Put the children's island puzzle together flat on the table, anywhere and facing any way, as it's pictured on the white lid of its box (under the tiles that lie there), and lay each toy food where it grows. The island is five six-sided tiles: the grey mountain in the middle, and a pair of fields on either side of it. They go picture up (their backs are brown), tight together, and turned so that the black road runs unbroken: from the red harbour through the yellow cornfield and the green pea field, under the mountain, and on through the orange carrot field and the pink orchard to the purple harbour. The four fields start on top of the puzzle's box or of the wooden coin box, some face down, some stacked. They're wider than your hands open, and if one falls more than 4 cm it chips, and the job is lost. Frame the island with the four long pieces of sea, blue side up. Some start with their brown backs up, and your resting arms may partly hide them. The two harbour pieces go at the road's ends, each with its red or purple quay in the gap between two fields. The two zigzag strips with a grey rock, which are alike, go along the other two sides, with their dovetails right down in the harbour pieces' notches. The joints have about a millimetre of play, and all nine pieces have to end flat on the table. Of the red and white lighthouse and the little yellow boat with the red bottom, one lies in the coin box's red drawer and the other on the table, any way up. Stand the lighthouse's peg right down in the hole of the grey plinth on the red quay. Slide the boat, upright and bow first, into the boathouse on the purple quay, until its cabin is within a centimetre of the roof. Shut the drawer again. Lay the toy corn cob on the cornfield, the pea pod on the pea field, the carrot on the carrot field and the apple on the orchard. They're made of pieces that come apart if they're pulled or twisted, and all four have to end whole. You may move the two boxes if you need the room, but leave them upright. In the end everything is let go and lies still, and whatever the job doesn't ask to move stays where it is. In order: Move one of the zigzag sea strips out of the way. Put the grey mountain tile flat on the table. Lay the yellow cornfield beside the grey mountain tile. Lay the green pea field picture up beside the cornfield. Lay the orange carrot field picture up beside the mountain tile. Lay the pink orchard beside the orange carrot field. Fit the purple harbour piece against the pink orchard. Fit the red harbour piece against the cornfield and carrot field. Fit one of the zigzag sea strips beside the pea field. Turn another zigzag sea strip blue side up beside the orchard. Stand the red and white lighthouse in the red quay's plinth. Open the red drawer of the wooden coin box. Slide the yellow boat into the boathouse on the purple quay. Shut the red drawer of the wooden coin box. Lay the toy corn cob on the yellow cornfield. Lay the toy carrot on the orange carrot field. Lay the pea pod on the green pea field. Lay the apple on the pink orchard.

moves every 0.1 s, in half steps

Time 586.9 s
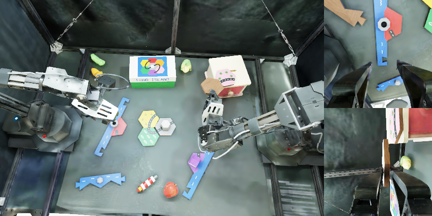C565 R557682350520513597498599487008 L452687320501600500593499464039

R481496491
R486494493512502545493
R490494495521510589493
R490494495524512613493
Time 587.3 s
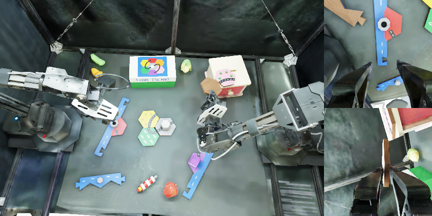C565 R557682350521513597463593495008 L452687320501600500593499464039

R490496495524512617493
R490496495524512617493
R490496495524512617493
R488496495524512619493
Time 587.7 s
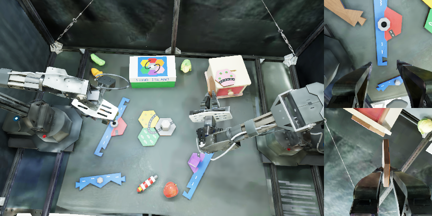C565 R557682350521513597411542514008 L452687320501600500593499464039

R488496495524514619493
R488496495524514619493
R488496497526512619493
R490494499526514619493
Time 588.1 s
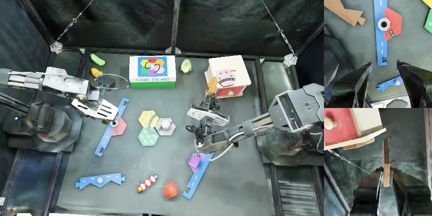C565 R556683349521514597409467525008 L452687320501600500593499464039

R490494499524514619493
R492494498524514621493
R492494498526514621493
R490492501526514621493
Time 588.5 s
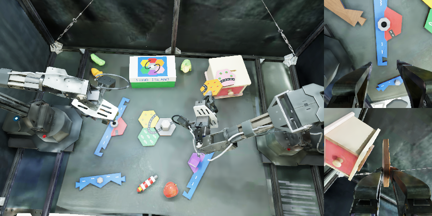C565 R556682349520514597459411522008 L452687320501600500593499464039

R490492501527516623493
R490492501516510579493
R492490502508504536493
R492492502505500512493
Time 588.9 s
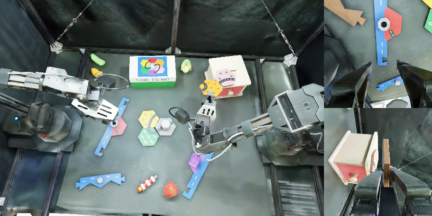C565 R556682349520514597498401515008 L452687320501600500593499464039

R492492502505500510493
R492492502505500510493
R492492502505500510493
R494494502502500506493
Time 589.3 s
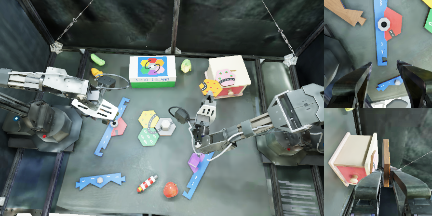C565 R555682349519514597501401514008 L452687320501600500593499464039

R496496502
hold
hold
hold
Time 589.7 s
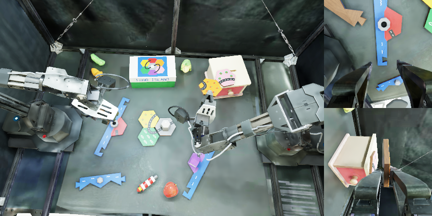C565 R555681349519514597502401513008 L452687320501600500593499464039

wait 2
R492508496492488496493
R482516495486476493493
R478520491479466489493
R475518487479462489493
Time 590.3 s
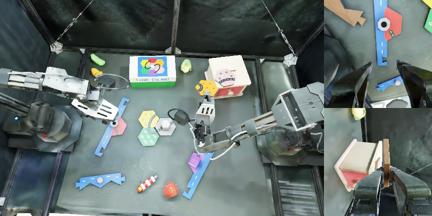C565 R552684349508521597496402522008 L452687320501600500593499464039

R475518483477460489493
R475520483477460489493
R475520483477460489493
R475522483479460489493
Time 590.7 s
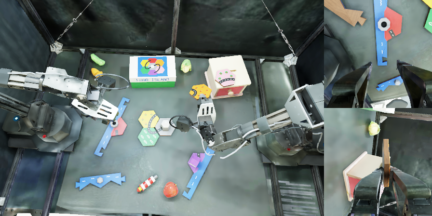C565 R547688348488535593485407533008 L452687320501600500593499464039

R475522483479460489493
R475522483479460489493
R477522485479462487493
R479522489479464487493
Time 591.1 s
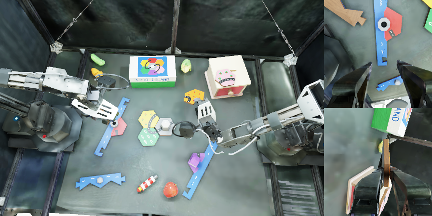C565 R542692345470547583471413539008 L452687320501600500593499464039

R481524489479464489493
R481524489477464489493
R481524489477462489493
R479524487477462489493
